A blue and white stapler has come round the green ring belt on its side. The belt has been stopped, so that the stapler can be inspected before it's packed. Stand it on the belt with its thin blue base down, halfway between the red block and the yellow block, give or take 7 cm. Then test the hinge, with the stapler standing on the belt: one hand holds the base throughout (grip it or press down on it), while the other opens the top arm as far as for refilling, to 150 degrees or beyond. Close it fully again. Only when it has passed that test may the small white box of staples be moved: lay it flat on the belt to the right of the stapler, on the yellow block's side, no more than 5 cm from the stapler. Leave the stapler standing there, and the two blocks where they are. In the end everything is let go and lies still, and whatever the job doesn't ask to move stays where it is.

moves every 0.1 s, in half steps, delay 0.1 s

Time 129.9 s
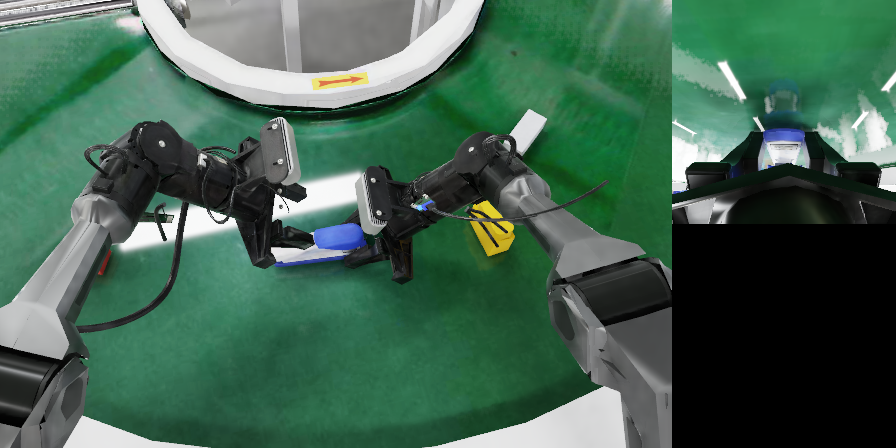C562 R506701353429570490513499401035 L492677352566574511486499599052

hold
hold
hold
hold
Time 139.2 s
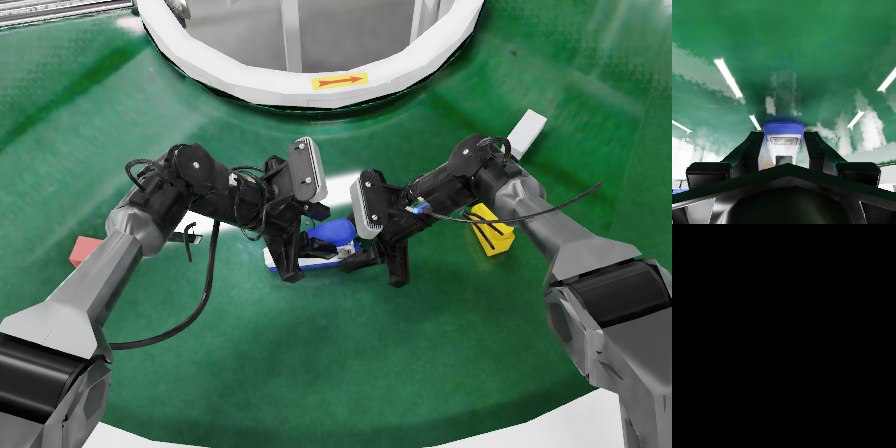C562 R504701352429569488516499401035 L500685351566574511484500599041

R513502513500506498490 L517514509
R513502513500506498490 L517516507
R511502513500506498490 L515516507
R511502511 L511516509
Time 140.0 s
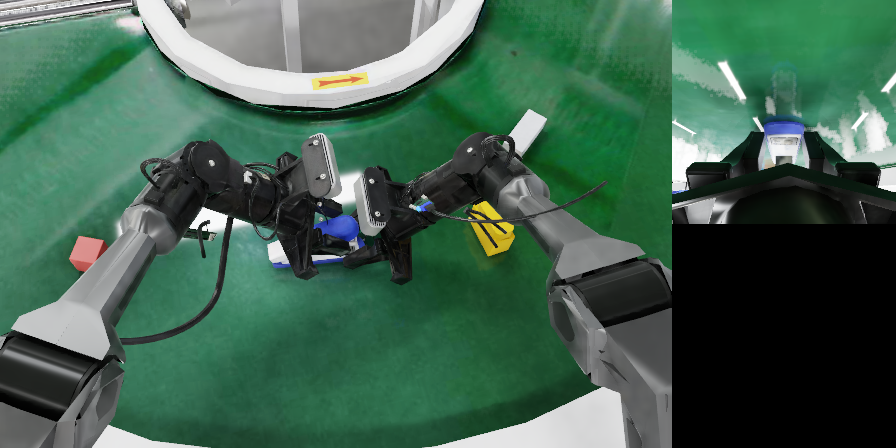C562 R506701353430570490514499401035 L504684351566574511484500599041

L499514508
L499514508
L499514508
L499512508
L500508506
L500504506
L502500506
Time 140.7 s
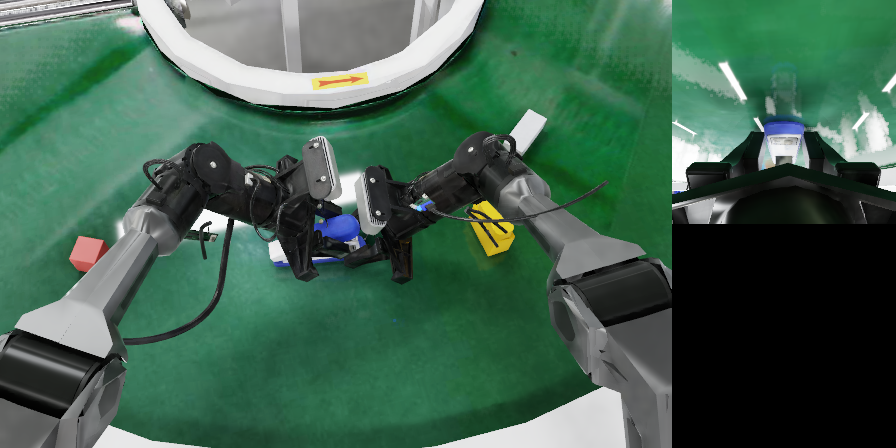C562 R506701353430570490513499401035 L503686351566574510484501599041

L500500506
L500500506
L502500506
L500500506
L500500506
L500500506
L500500506
L500502506
L504504506
L506508506
L512514507
L515518507
L515516509
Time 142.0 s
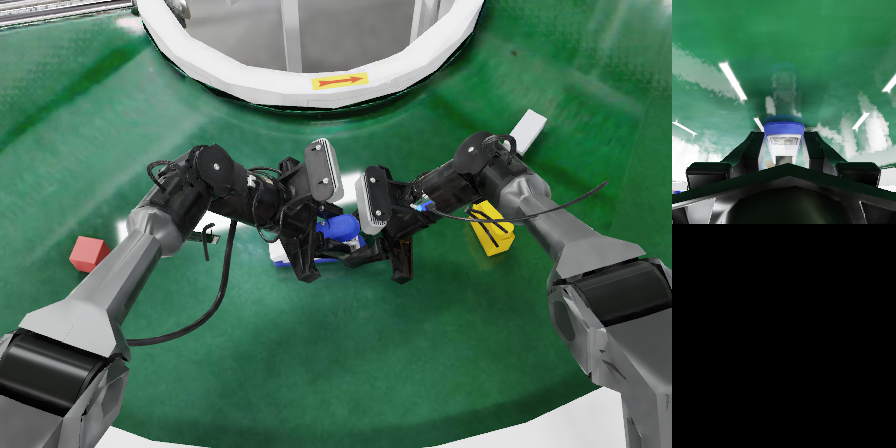C562 R506701353430570490513499401035 L504688351566575510484501599041

L513512509
L510504507504500498492
L506498506504500498492
L506496504504502498485
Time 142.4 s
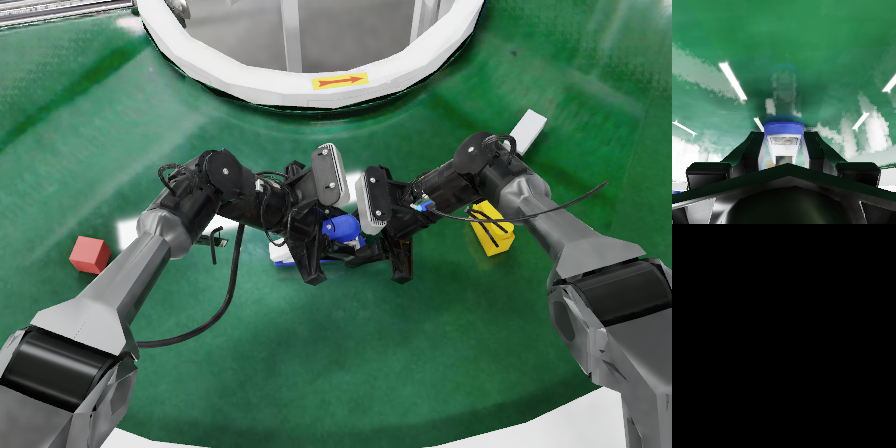C562 R506701353430570490513499401035 L505690352565575511483500599036

L506496502502502498485
L506496498502502498485
L506496498500502498492
L506496498500502498492
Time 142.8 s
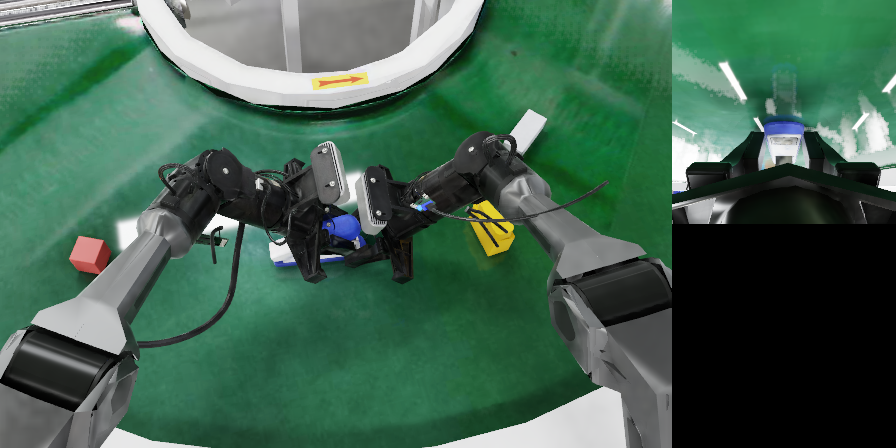C562 R506701353430570490513500401035 L505690353565575512483499599030

L500486498500502498492
L492478495
L479462492
L463446489
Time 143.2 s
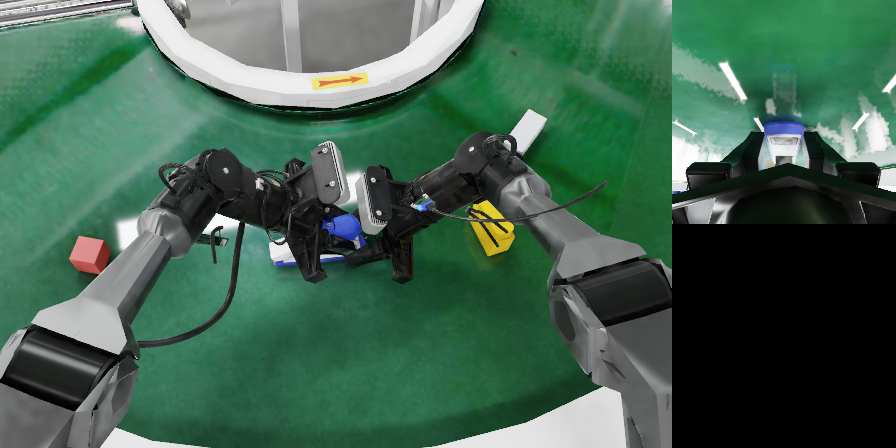C562 R506701353430570490513500401035 L506690353565575512483499599030

L447438484
L433430485
R508502507 L423436488
R508500507 L415452487
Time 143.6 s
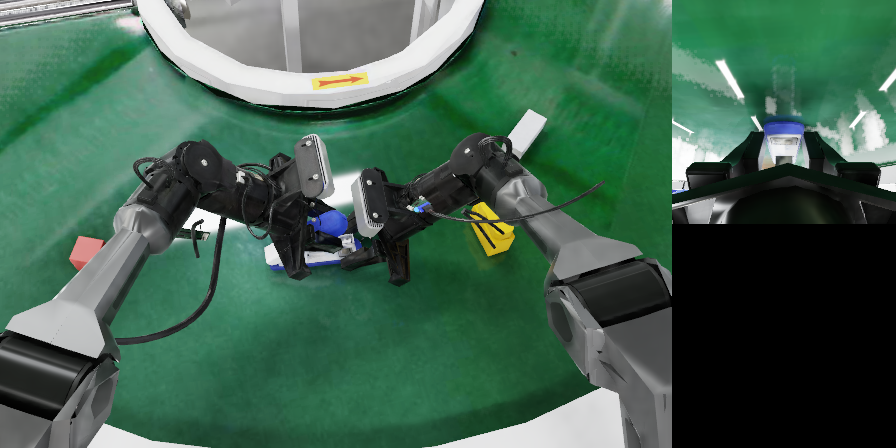C562 R505701352429570489515499401035 L500684351566574511484500599030

R510500507 L411468487
R510500507 L411482487
R510502507 L425494490
R510502507 L433506491
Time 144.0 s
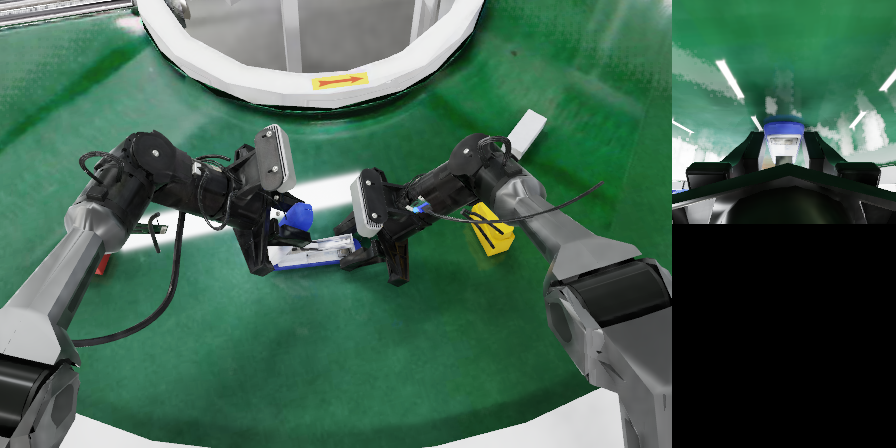C562 R504701352429570489515499401035 L491677350568573512484499599030

R510500507 L438512493
R510500507 L440516493
R510500507 L442520494500502506490
R510500507 L444522494498502506490
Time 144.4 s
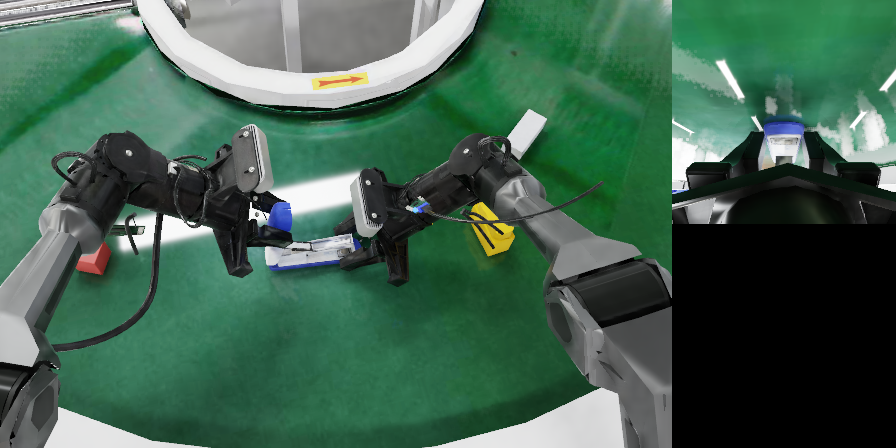C562 R504701352429570489514499401035 L486676349568572512484499599030

R510500507 L452522494498500506490
R510500507 L452522494498500506490
R510500505 L450524494498500506490
R510500505 L448526494498500506490
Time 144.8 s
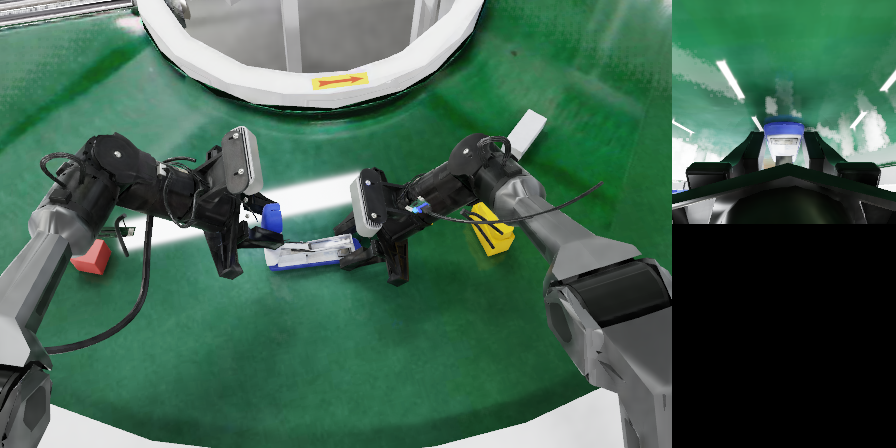C562 R504701352429570489514499401035 L484676349569572512484498599030

R510500505 L450526494498502506490
R510500505 L454526494497502508490
R510500505 L458524495497500508490
R508500505 L462524495497500508490
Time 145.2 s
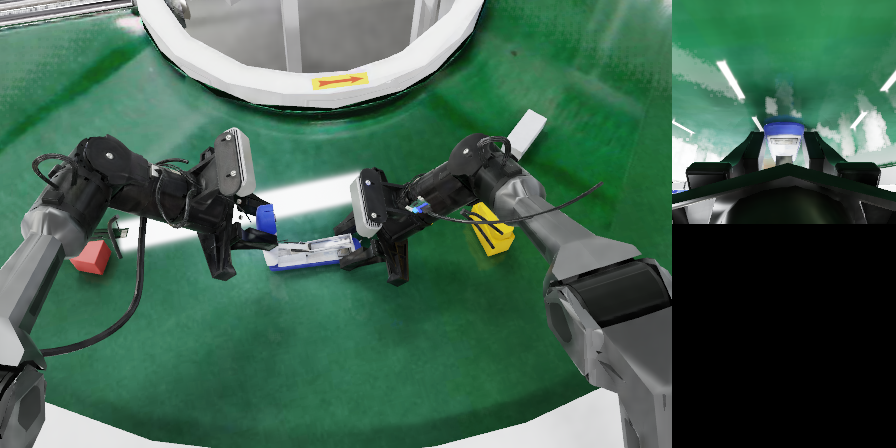C562 R504701352429570489514499401035 L482677349569571512484498599030

R508500505 L462524495497500508490
R508500505 L464524495497500508490
R508500505 L464524495497500508490
R508500505 L464524495497500508490
R508500505 L464524495497500508490
R508500505 L464524495497502508490
R508500505 L468522498498502506490
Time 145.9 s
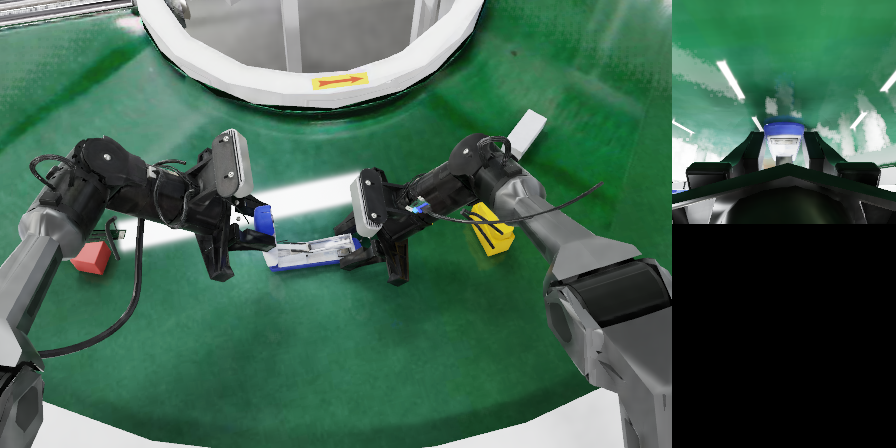C562 R504701352429570489514499401035 L481677348569572512484498599030

R506500504 L474516498
R504500502 L482514497
L486514497
L490512495
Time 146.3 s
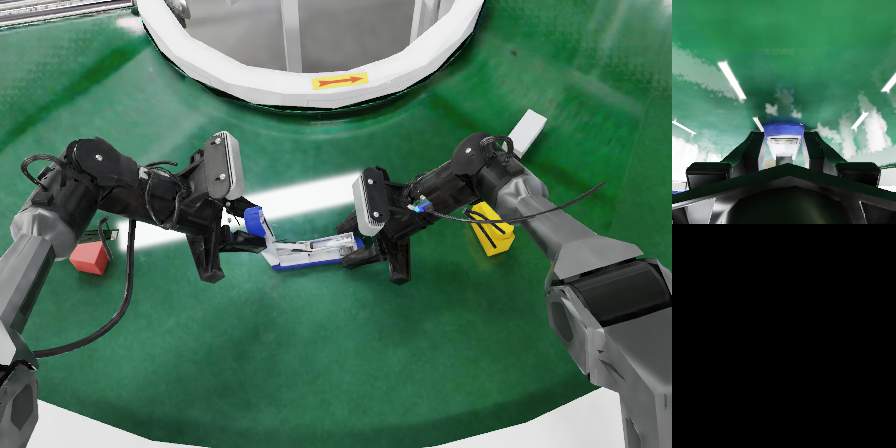C562 R505701353429570490514499401035 L478678348568573512484498599030

L490512497
L490512497
L490512497
L490512495
L490512495
L490512497
L490510497
L492510497
L492510497
L492510497
L486514495498500504507
L480518494
L468528494496500506500
R494500498 L469530492498502506500
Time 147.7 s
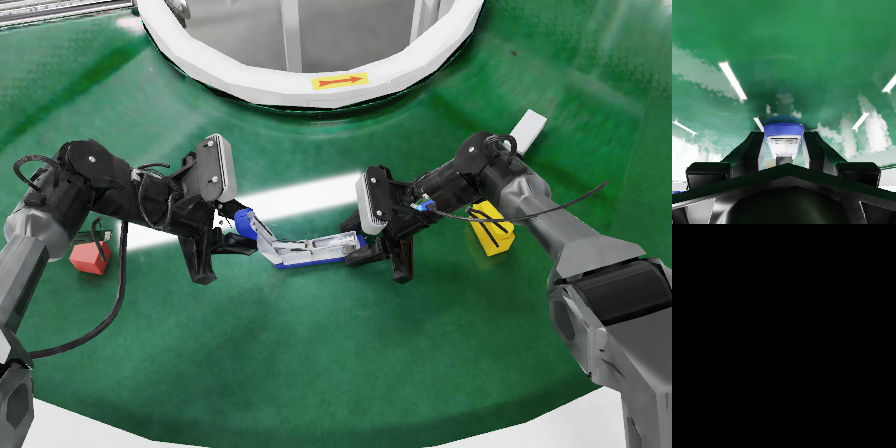C562 R506701354430570490513500401035 L475680348566574512484498599030

R490500495 L473532490498502506500
R488500493 L475538490496502506500
R488500493 L479542490496500506500
R488500493 L483546493496500506500
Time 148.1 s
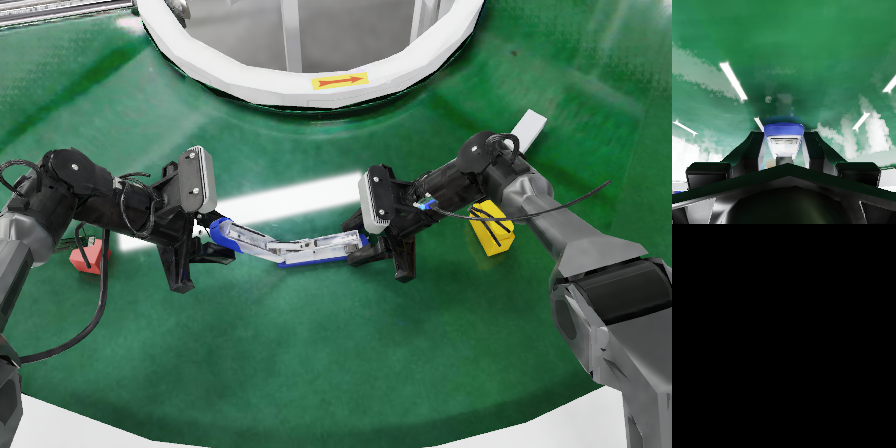C562 R507701354430570490513500401035 L468684347562577512484497599030

R488500493 L486552493495500508500
R488500493 L492552495496500506500
R486500493 L502542496496500504500
R481500489 L512530501498500500507
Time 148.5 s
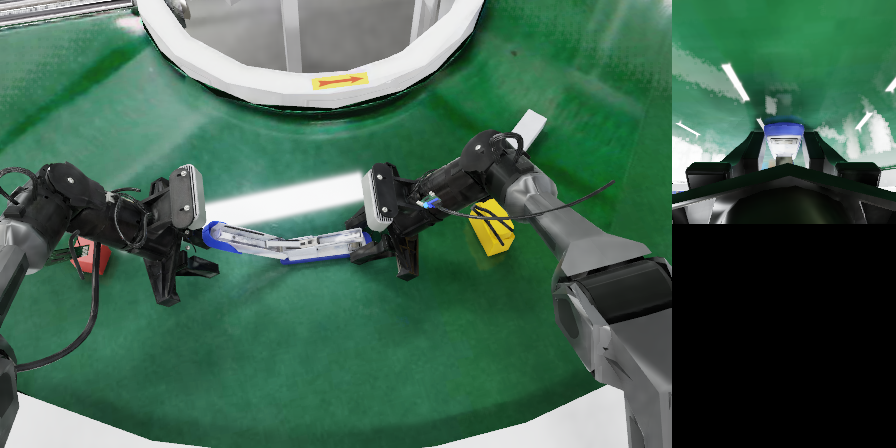C562 R508701355430571492511499401035 L462692346557581510485498599026

R481500489 L516522503500500500500
R481500489 L518520501
R481500487 L518518501498498500507
R481500489 L520516502
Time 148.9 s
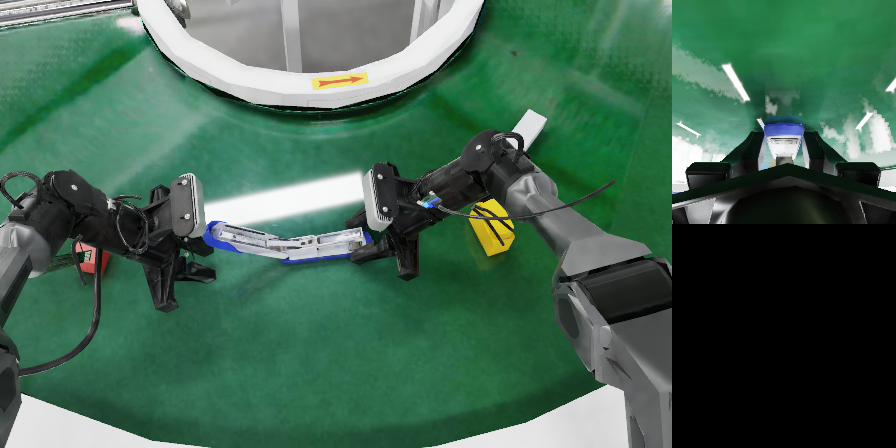C562 R508701355430571492511499401035 L460696346555583510485498599024

R481500489 L520516502
R481500489 L522518502498498498507
R481500489 L522514502
R481500487 L524508502
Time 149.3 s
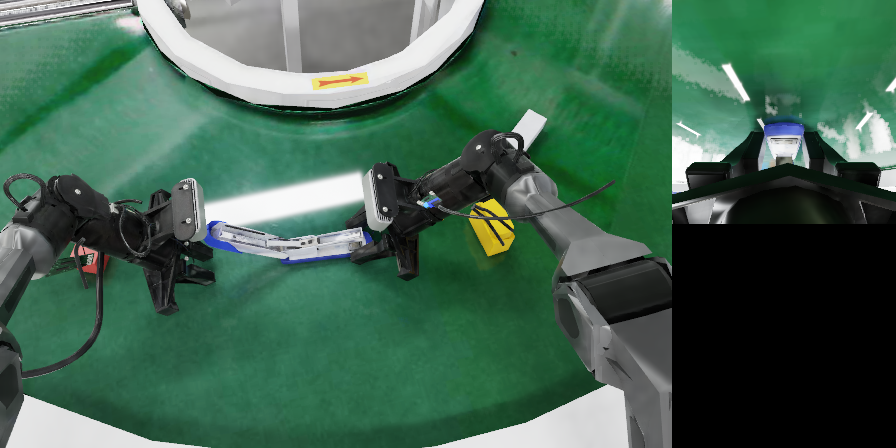C562 R508701355430571492511499401035 L460699346554583510485498599020

R481500489 L524504500500500496507
R483500489 L524500500
R485500489 L524500500
R485500489 L526498502498500496507
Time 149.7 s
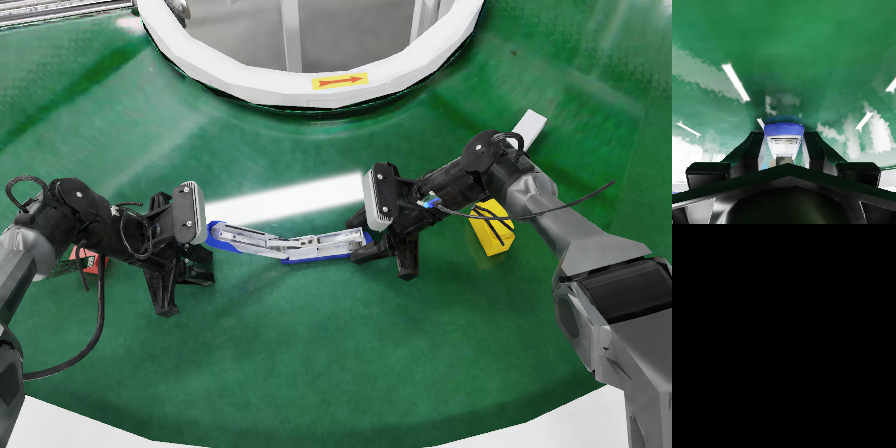C562 R508701355430571492511499401035 L460700346554584510485498599017

R483500489 L526498502
R483500489 L526498502
R483500489 L526498502
R485500491 L526498502500500496514
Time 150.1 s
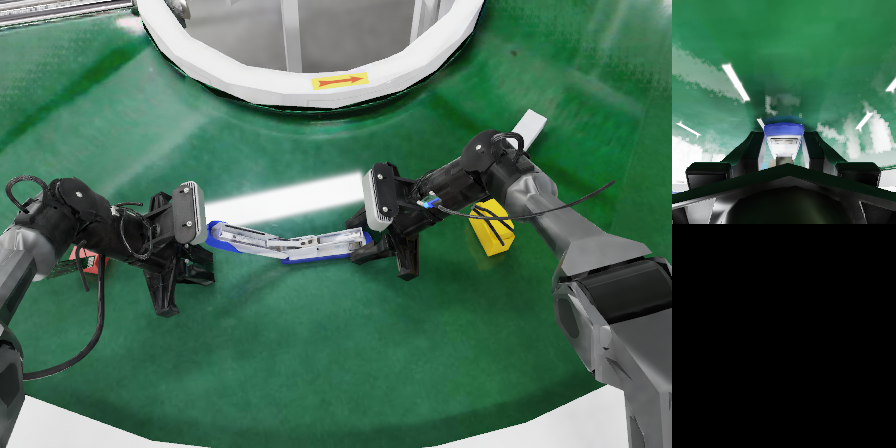C562 R508701355430571492511499401035 L460700346554584510485498599015

R485500491 L520498504
R487498491 L518498501500498496494
R487500491 L516498501500498496494
R487500491 L516498501500500496494
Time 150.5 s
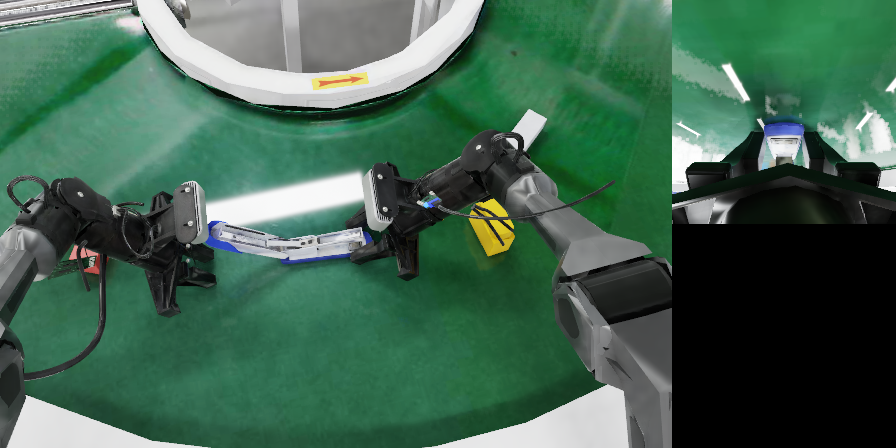C562 R508701355430571492511499401035 L460700346554584510485498599021

R487500491 L516498501498500496495
R487500491 L516498501498500496495
R487500491 L516498499
R489500491 L516498499
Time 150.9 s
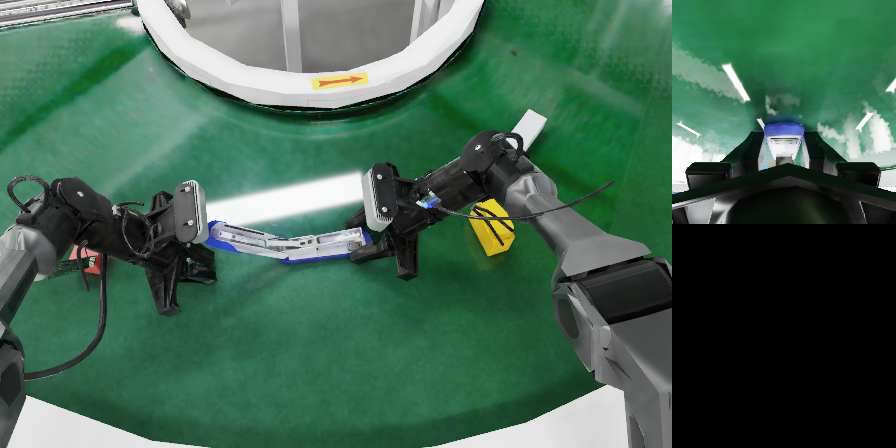C562 R508701355430571492511499401035 L460700346554583510485498599015

R491500491 L516498499
R492500493 L516498499
R494500494 L516498499
R494500494 L514498499
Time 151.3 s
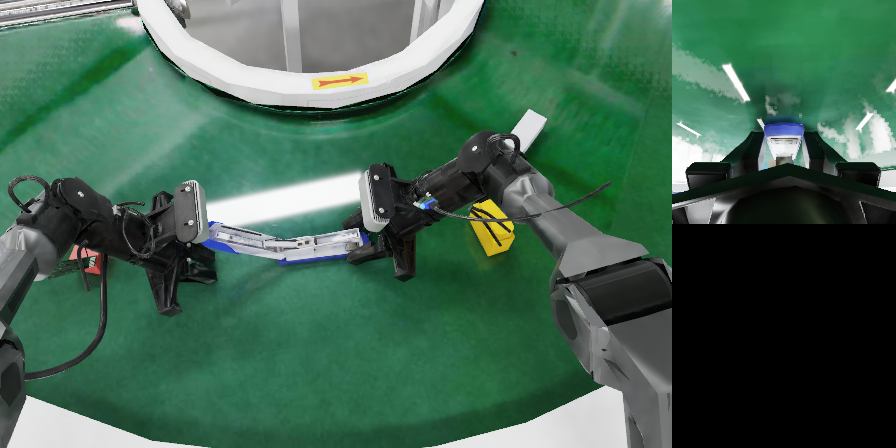C562 R507701355430571492511500401035 L461700346555583510485498599015

R494500494 L510498501
R494500494 L504498500
R494500494
R496500494
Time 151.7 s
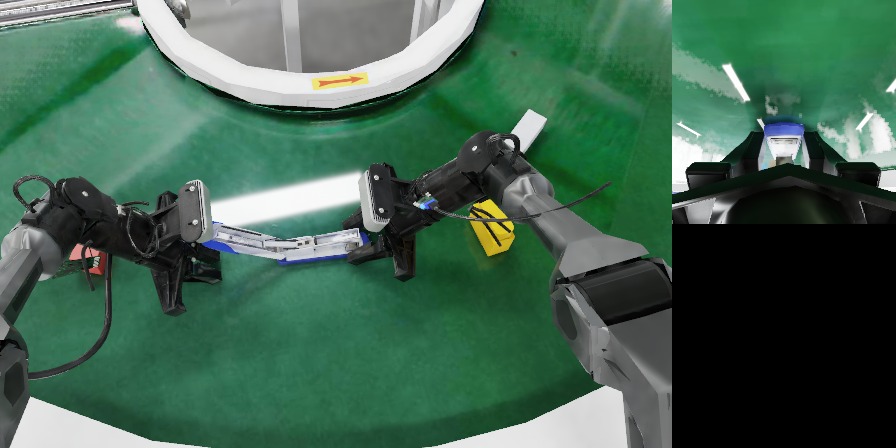C562 R507701355430571492511500401035 L462700346555583510485498599014

R496500496
hold
hold
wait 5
L500498500500498500533
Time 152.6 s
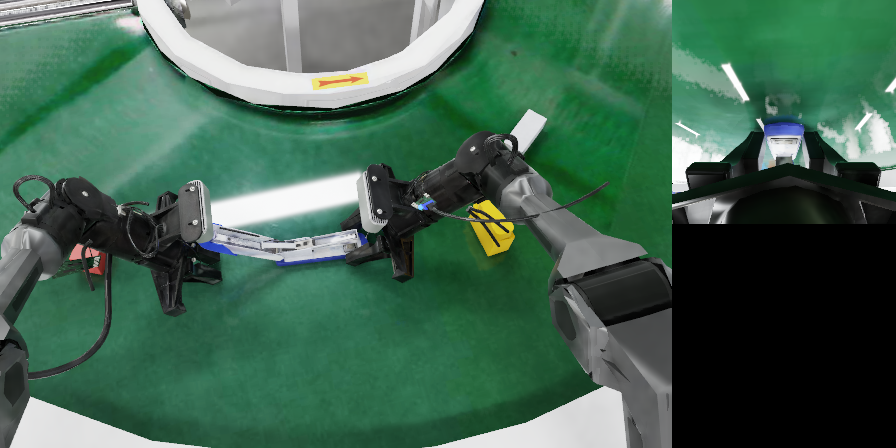C562 R506701354430571491512500401035 L462700346556583509485499599014

L500498500500498500533
L500500500500498500520
hold
hold
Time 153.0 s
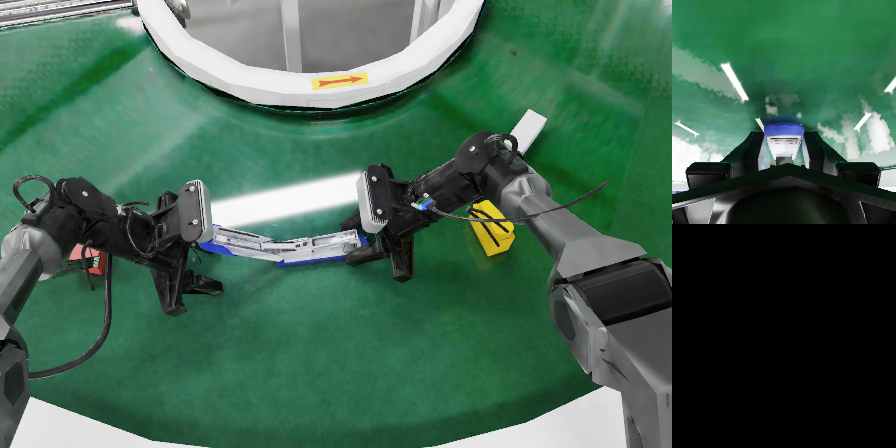C562 R506701354430571491512500401035 L462700346556583509485499599046

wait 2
L498490502
L494482502500500502500
L490462501
L488442501502502504500
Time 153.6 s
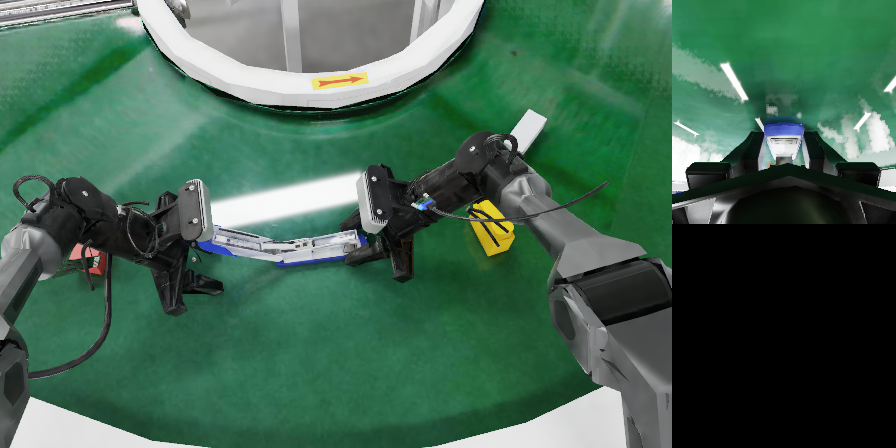C562 R506701354430570491512499401035 L462700346556583509484500599047

L492428501504504504500
L496424502504502504500
L508434503
L520446504502500504500
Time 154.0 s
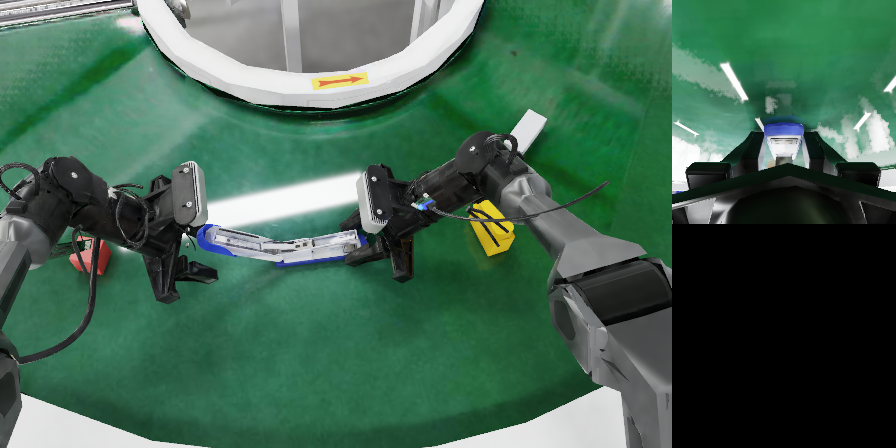C562 R506701354430570491512499401035 L462691346555583509485500599047

L526464504
L524478504
L518486505
L515488507
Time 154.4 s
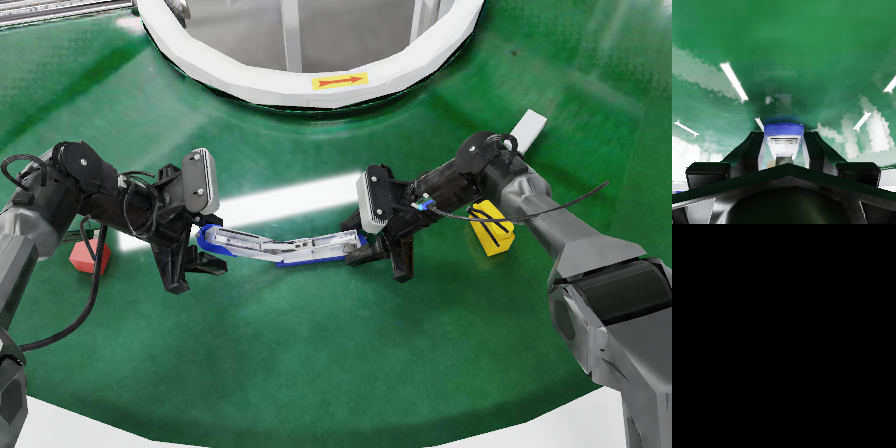C562 R506701354430570491512499401035 L466685346554584508485500599047

L514490507
L513492509504500504500
L507494509
L503496508
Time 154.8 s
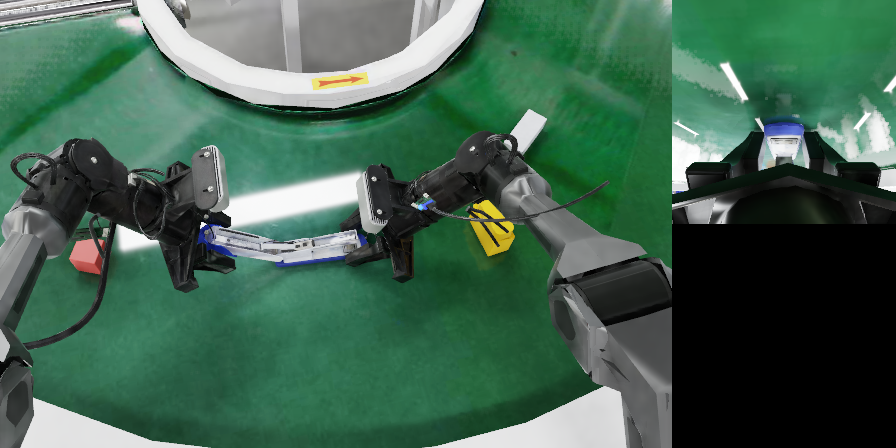C562 R506701354430570491512499401035 L468684347554584508485500599047

L500498506
L498498506
L498498506
L498498506
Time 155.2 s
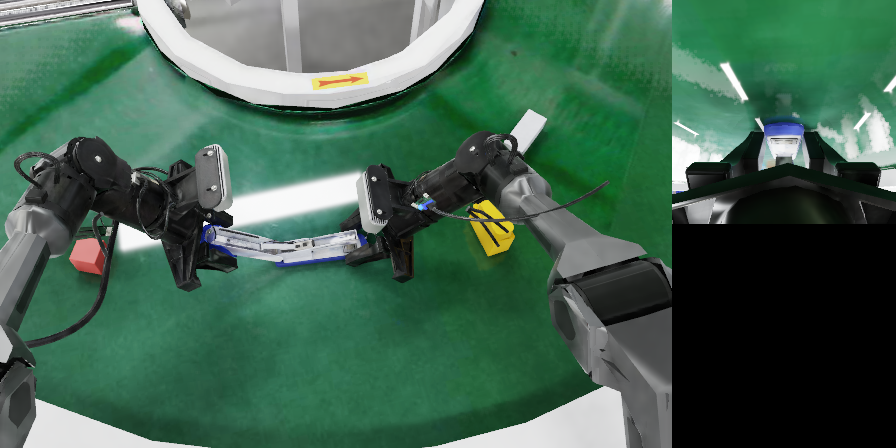C562 R506701354430570491512499401035 L469684347553584508485500599047

L500498506
L500498506
L500498506
L498500506
L498498506
L498500506
L498500506
L500500504
L500500504
L498500506
L498500506
L498500506
L498500504
L498498504502500500495
L498498504502500500495
L498498504502500500490
L498500504502500500490
L498500504502500500490
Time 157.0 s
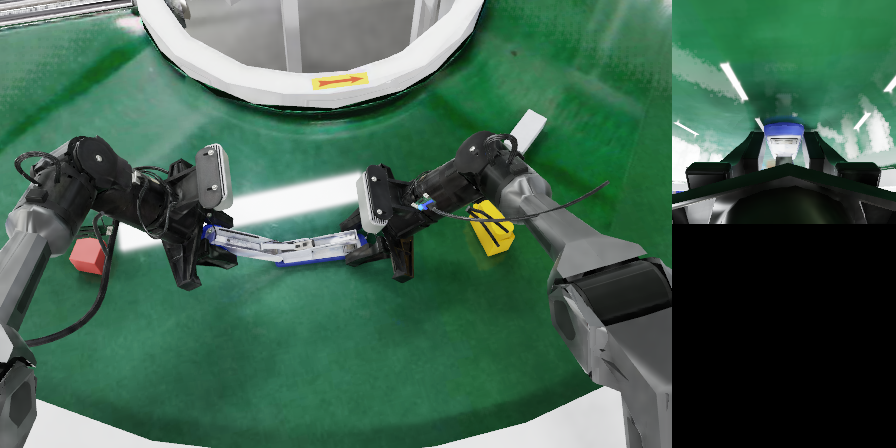C562 R506701354430570491513499401035 L469684347553584509485499599037

L498500504502500500490
L498500504502500500490
L498500504502500500490
L498500502502500500495
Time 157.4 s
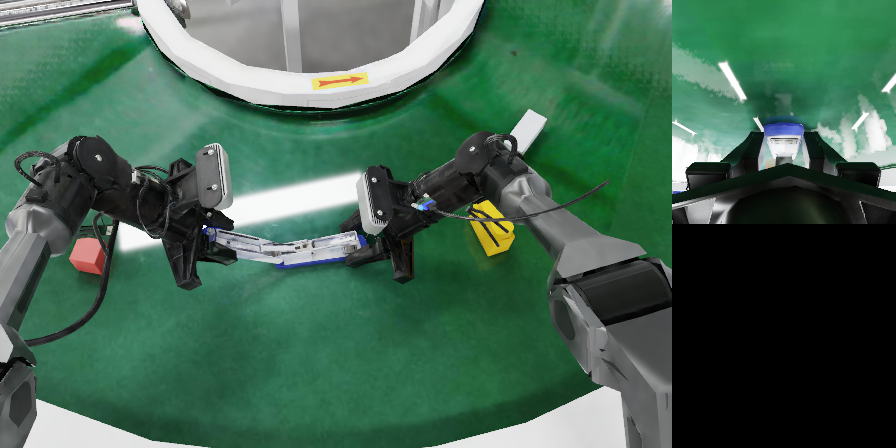C562 R506701354430570490513499401035 L469684347553584509485499599030

L500500502502500500495
L496504502502500500495
L492508499502500498505
L484518497502500494500
L481528492501500492500
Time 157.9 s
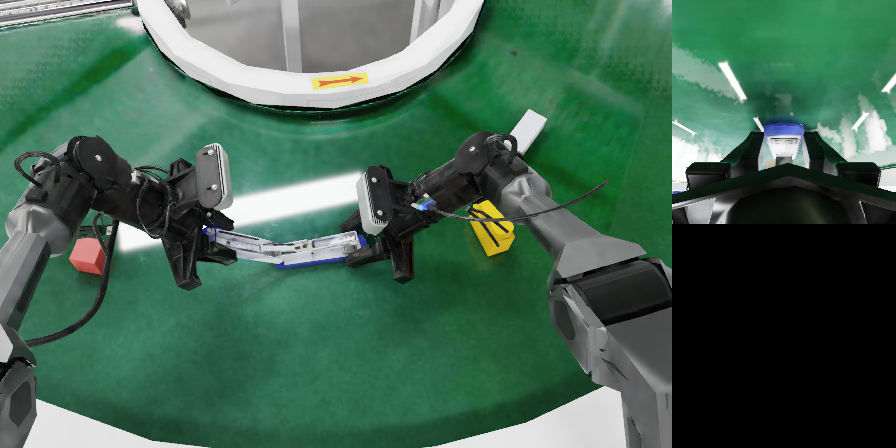C562 R506701354430570490513499401035 L469684347554584509485499599030

L477536492501500490500
L473544492501500490500
L473552492501502492500
L473554492498502494500
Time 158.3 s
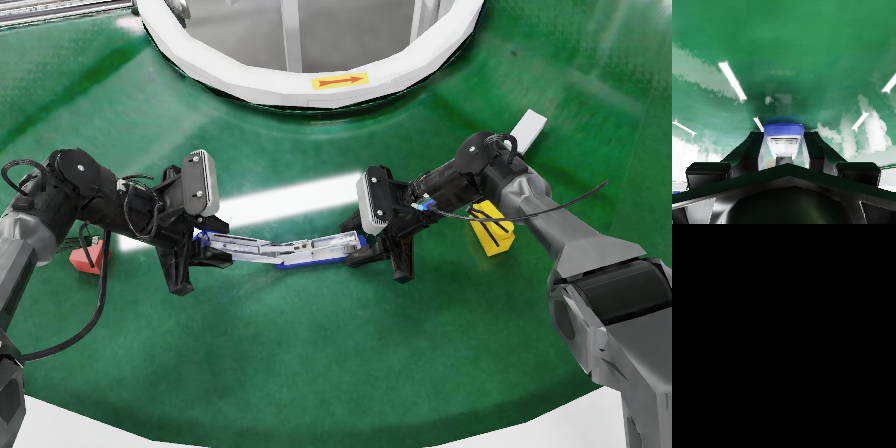C562 R506701354430570490513499401035 L467686347560579511484498599030

L477550492
L481550492498500498500
L483546491498500498500
L485546491498502498500
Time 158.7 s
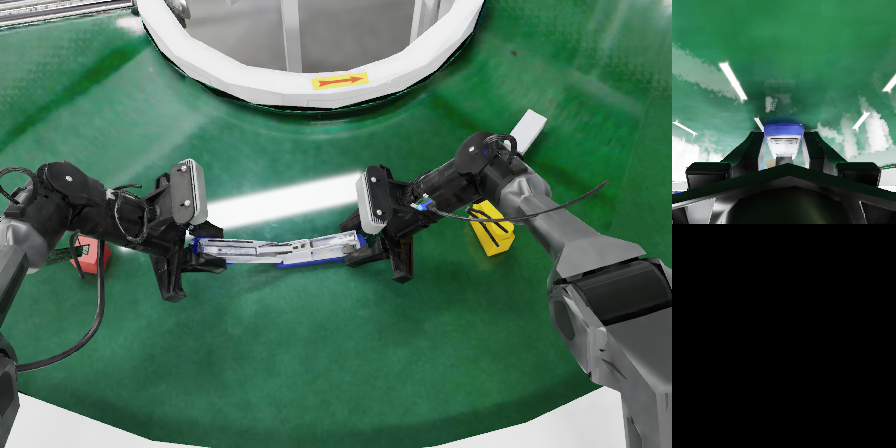C562 R506701354430570490513499401035 L465690347563577512484497599030

L487546491496502498500
L489540491
L489538491498502498500
L491538491
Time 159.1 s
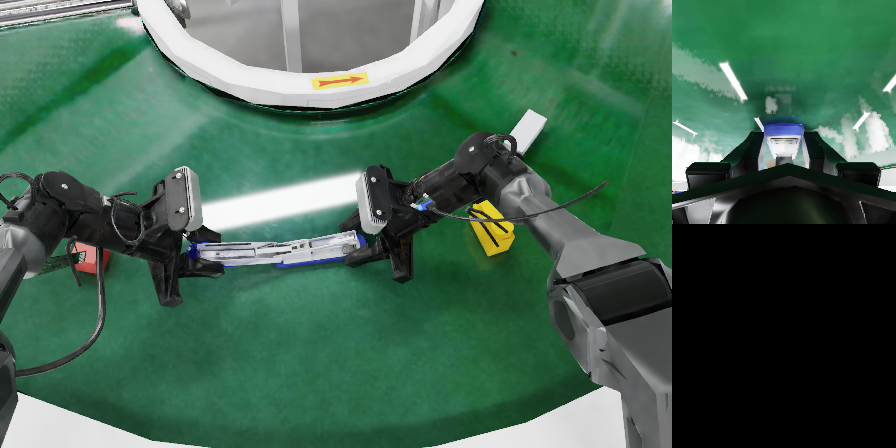C562 R506701354429570490513499401035 L464693347565575512484498599030

L491534491
L493530491
L493526491
L493524491
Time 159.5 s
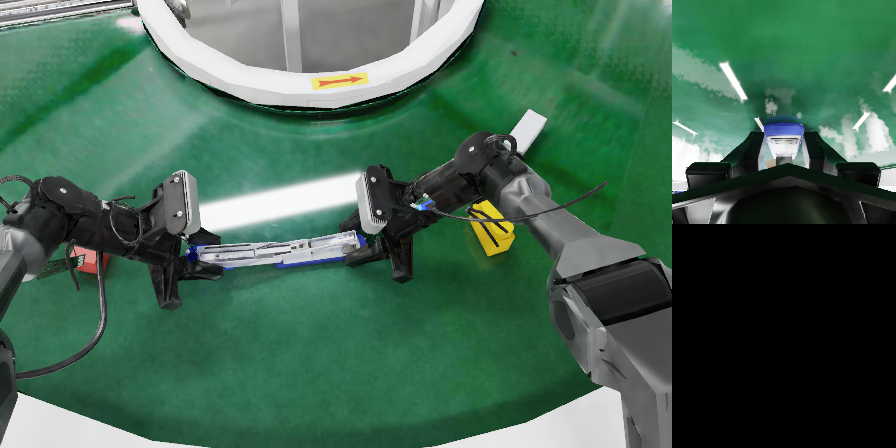C562 R506701354430570490513499401035 L463695347566575512484498599030

L495522492
L495522492
L495518492
L495518492
